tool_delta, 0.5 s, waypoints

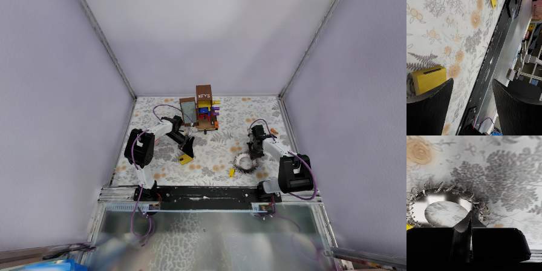R 287 932 386, -1 98 19, 100 -1 9, 0. L -89 867 385, 74 56 -36, 34 -78 -52, 66. Camera 957, -2 86 51, 100 2 0

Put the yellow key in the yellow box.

R479498513499491502500 L502524550545526499501
